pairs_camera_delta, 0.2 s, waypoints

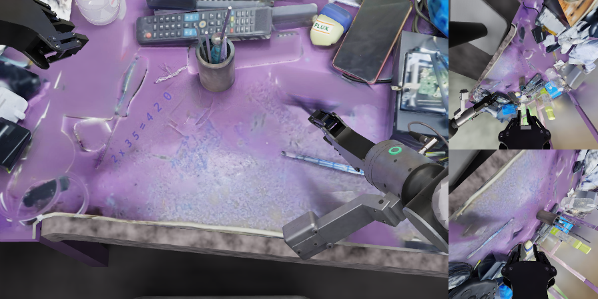R 138 -28 763, -30 -33 90, -60 -67 -45, 31. L -158 -117 568, 40 -3 92, -60 -76 24, 15. Camera 851, 1 -30 -95

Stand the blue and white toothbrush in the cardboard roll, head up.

R: position x=+34 y=+14 z=+13 rotation rx=-13.0 ry=+0.6 rz=+12.2 grip=+1 | L: position x=+0 y=+0 z=+0 rotation rx=+0.3 ry=+0.2 rz=-0.5 grip=-1
